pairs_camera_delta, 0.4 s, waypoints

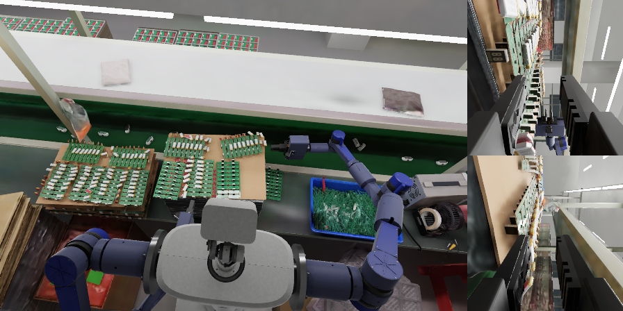R 189 -36 1269, -100 -1 1, -1 -52 -85, 16. L -170 202 1111, 18 -82 54, 5 -54 -84, 20. Camera 1367, 3 -52 -85

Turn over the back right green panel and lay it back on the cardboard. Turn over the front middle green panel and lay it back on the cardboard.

R: position x=+0 y=+0 z=+0 grip=+1 | L: position x=+19 y=+0 z=+0 rotation rx=+0.0 ry=-0.9 rz=-2.3 grip=+1
